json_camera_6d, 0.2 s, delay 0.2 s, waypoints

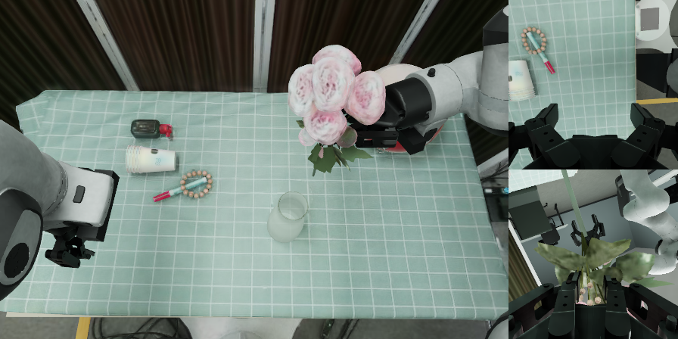R 118 -63 562, -94 32 -11, 32 70 -63, 24. L -269 95 603, -1 37 93, -9 92 -37, 85. Camera 896, 1 -35 -94
{"right": {"position": [0.118, -0.063, 0.562], "rotation": [0.127, 0.632, 0.765, 0.317, 0.705, -0.635], "gripper": 0.024}, "left": {"position": [-0.269, 0.095, 0.603], "rotation": [0.996, 0.086, -0.027, -0.090, 0.923, -0.374], "gripper": 0.085}}

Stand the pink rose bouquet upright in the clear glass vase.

{"right": {"position": [0.107, -0.006, 0.536], "rotation": [0.030, 0.613, 0.790, 0.331, 0.739, -0.586], "gripper": 0.000}, "left": {"position": [-0.269, 0.095, 0.603], "rotation": [0.996, 0.086, -0.027, -0.090, 0.923, -0.374], "gripper": 0.085}}
